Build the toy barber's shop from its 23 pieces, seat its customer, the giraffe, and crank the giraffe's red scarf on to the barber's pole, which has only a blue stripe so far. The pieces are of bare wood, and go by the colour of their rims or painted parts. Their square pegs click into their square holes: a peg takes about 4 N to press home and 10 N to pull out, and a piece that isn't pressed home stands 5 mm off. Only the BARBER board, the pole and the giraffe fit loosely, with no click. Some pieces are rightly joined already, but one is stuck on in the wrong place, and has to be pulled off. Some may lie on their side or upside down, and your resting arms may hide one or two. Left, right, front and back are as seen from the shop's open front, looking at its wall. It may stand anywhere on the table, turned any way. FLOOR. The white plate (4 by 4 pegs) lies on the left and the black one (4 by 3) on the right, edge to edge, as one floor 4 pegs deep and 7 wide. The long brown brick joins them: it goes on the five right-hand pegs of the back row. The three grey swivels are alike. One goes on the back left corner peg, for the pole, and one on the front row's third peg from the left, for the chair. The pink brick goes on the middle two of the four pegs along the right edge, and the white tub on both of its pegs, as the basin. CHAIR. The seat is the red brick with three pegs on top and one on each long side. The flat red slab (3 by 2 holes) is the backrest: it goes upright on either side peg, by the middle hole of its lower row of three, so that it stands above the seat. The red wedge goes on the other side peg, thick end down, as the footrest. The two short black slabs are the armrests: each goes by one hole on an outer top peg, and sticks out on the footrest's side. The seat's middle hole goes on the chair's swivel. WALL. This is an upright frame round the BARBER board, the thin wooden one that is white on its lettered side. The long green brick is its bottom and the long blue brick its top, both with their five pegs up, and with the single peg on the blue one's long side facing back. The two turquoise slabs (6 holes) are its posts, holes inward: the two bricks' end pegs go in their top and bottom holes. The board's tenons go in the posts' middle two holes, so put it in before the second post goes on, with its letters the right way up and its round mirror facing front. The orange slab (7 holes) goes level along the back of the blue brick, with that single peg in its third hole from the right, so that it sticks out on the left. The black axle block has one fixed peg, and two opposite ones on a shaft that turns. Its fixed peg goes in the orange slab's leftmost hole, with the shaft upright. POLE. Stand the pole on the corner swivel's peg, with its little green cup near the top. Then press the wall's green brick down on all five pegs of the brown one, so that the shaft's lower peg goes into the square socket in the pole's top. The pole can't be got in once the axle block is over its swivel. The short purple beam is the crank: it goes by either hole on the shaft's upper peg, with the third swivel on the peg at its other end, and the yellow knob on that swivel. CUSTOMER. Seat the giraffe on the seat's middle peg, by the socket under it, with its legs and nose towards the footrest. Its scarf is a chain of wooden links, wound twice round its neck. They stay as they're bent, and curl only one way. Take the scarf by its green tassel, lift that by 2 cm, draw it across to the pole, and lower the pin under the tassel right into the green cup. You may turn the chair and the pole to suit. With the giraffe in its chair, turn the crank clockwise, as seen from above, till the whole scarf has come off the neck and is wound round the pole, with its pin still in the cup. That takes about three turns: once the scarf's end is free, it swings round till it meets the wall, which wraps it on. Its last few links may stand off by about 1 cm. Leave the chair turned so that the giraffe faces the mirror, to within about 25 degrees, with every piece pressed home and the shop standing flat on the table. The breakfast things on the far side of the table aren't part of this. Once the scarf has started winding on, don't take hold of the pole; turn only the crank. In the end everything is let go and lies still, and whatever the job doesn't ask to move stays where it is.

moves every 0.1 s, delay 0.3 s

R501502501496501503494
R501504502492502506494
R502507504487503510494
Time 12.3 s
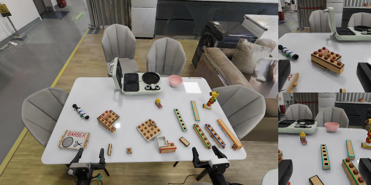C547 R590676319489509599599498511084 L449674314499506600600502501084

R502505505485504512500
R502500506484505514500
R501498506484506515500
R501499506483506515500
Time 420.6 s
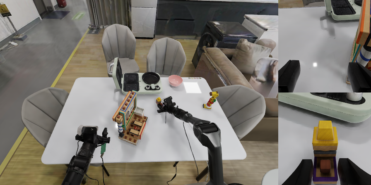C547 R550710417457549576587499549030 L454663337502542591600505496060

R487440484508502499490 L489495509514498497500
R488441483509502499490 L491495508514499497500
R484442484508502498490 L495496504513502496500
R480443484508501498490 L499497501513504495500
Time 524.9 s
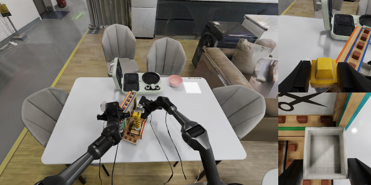C547 R511703390447582521537500593052 L474649360486543589599500515031

R516559476485496489490 L506501504
R515559476485496489490 L504501503
R515559477485496489490 L502501502
R516559477485496489490 L501501502
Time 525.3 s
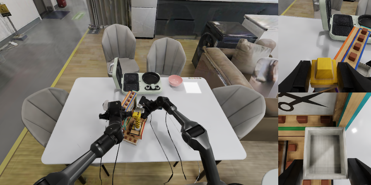C547 R511703390447582521537500593052 L476649361486543589599501515031

R516559477485496489490 L501501502
R516559477485496489490 L500501502
R516559477485496489490
R516559476485496489490
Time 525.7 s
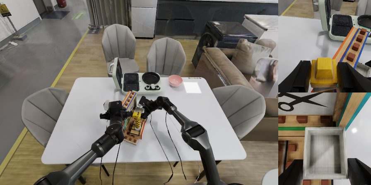C547 R511703390447582521537500593052 L476649361486543589599501515031

R516559476485496489490
R515559476485496489490
R516559477485496489490
R516559477485496489490
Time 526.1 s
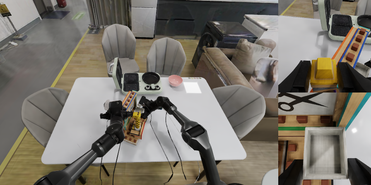C547 R511703390447582521537500593052 L477649361486543589599500515031

R512549481488497491490 L500500501500500500524
R509539485490498493490 L500500501500500500524
R506527490493499496490 L500500500500500500515
R502514495496499498490 L499498500
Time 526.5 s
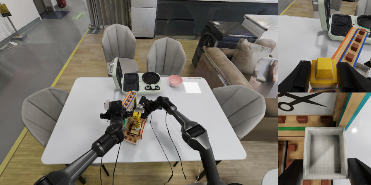C547 R511703390447582521537500593052 L477649361486543589599500515035

R502513496497499498490 L498498500
R501506497498499499490 L498498499
R500499499499499500490 L499498499
R500500499499499500514
R500501499499499500513 L499499499
R500500498499499500509
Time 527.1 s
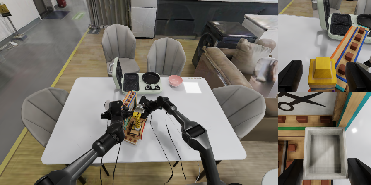C547 R511703390447582521537500593052 L477650361487544589599500515053

R501498497
R501497497
R500497496
R500497496
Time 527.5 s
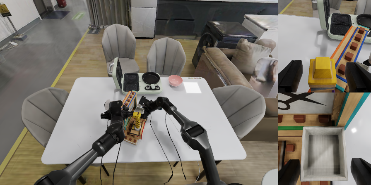C547 R511704391447582522537499593064 L477650361487544589599500515053

R500497496
R504492496 L500497494
R507486495 L501494489
R511481495 L502493485
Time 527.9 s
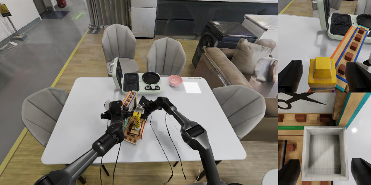C547 R511704390447582521536500593064 L477650361487544589599499515053

R513481495 L502495485
R514485496 L502498487
R513489497 L502500489
R511493497 L502502491
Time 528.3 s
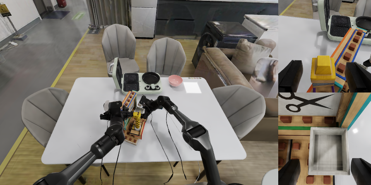C547 R512700389446582520535500594064 L477647359487543590599499515053

R510494497 L502502491
R509494497 L502503491498501502500
R509494497 L502503492498502502500
R509494497 L502503492498502502500
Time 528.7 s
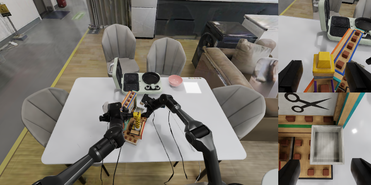C547 R515696388446582520535500594064 L478645356487542590599497516053

R507497498 L503504495498501502500
R506500499 L503505497498501502500
R505502499 L503506498498501502500
R505502500 L503506499
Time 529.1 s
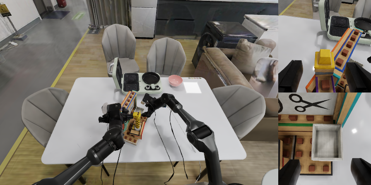C547 R516693387446582520535500594064 L478644353487542590599497516053

R504501500 L503505499
R504501500 L503505499499501502500
R503501500 L502505500
R502501500 L501504500
